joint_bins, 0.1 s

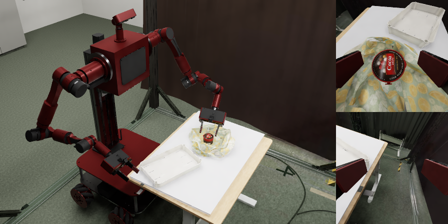R joints 71 -68 -83 -117 16 30 -10, 389 -426 124, 93 0 -37, 11 -95 28, 92. L joints -113 -76 130 -93 -56 62 41, 542 137 101, 17 -75 -64, -98 -22 0, 92. Camera 1205 -1304 1327, -46 69 -56, 83 56 0

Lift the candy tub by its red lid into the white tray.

128 128 128 128 128 128 128 254 122 126 128 142 116 132 146 254
